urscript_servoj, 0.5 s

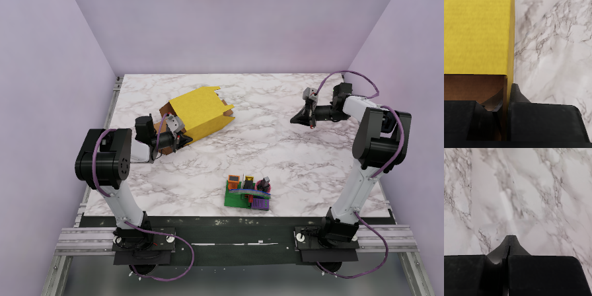R joints -11 120 84 -40 -66 -76, 438 -247 87, 27 87 -41, 96 -29 1, 0. L joints 0 108 38 40 57 27, 379 171 47, 47 -84 -28, -87 -49 -1, 3. Camera -107 49 848, 48 -1 -88, -1 -100 0
servoj([-0.1971, 2.0973, 1.4591, -0.6930, -1.1546, -1.3296]) # right
rq_move(255) # right
servoj([-0.0078, 1.8920, 0.6549, 0.7055, 0.9937, 0.4742]) # left
rq_move(248) # left

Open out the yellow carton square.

servoj([-0.2247, 2.1009, 1.1158, 0.0802, 1.2046, 0.8805]) # left
rq_move(255) # left
